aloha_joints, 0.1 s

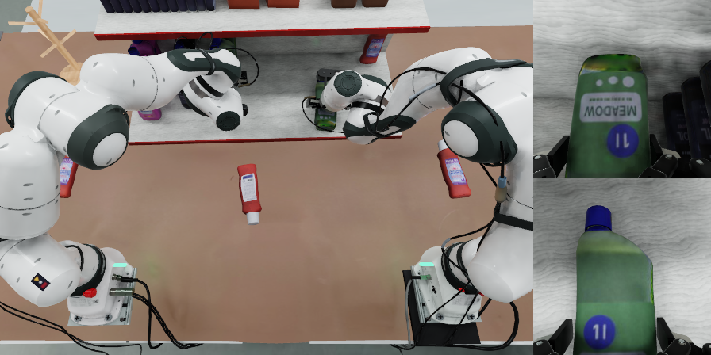R joints 34 33 -6 -117 -44 167 77, 577 -203 37, 40 -3 -92, -9 -100 -1, 88. L joints -38 39 2 -102 108 141 42, 683 164 113, 87 13 -47, -14 99 0, 82. Camera -94 15 1044, 36 0 -93, 0 -100 0
[-0.661, 0.681, 0.030, -1.780, 1.890, 2.454, 0.725, 0.93, 0.591, 0.580, -0.102, -2.040, -0.769, 2.919, 1.341, 1.00]

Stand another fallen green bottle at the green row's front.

[-0.661, 0.677, 0.027, -1.787, 1.892, 2.450, 0.722, 1.00, 0.591, 0.580, -0.103, -2.040, -0.769, 2.919, 1.341, 1.00]
